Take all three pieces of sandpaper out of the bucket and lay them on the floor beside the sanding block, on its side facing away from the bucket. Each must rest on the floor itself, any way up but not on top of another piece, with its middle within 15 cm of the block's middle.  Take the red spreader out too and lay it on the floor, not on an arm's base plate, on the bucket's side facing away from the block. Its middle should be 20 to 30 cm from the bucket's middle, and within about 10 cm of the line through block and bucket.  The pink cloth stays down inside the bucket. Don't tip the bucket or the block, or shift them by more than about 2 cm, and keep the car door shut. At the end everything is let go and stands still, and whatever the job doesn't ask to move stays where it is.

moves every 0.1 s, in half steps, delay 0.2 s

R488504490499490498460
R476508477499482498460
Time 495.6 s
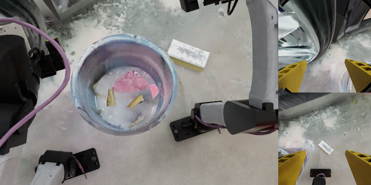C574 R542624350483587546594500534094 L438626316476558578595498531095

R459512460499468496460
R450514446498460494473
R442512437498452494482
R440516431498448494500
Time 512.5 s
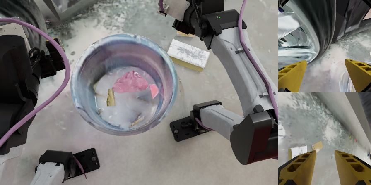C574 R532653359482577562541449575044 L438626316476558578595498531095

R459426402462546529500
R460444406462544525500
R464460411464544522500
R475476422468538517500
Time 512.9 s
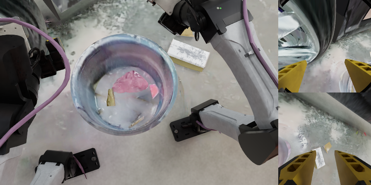C574 R521639347478581554561468573044 L438626316476558578595498531095

R475482424472538515500
R471482423474538516500
R466482427478534515500
R464488428479536517500
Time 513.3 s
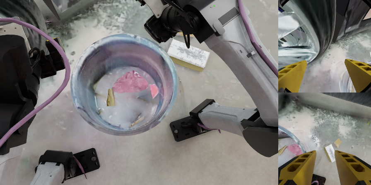C574 R513635335477586545573484566044 L438626316476558578595498531095

R465496430479538517500
R468500433480536516500
R468510437480538516500
R465516441480540516500
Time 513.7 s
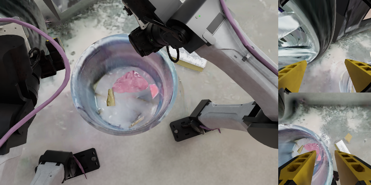C574 R504636324475589538582498558044 L438626316476558578595498531095

R469518447482536515500
R470534449482538513500
R469546452482538513500
R467544459483534513500
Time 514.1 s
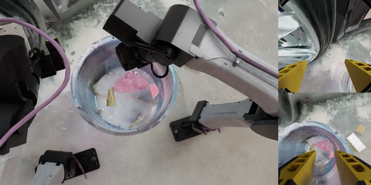C574 R497639314473590533589510544044 L438626316476558578595498531095

R464546462484536515500
R461550464483536517500
R462550463485532516500
R463556465483532517500
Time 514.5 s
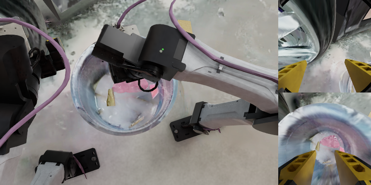C574 R492648306473592529594518528044 L438626316476558578595498531095

R462560463484534519500
R463560465484532519500
R466560468484530519500
R467554476486528518500
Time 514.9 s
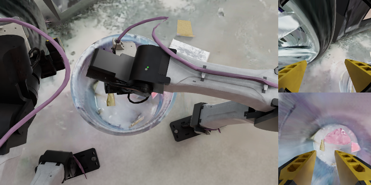C574 R487659300472593525596526512044 L438626316476558578595498531095

R473550480487524516500
R477540483488520513500
R482522487493512509500
R488518490495510508500
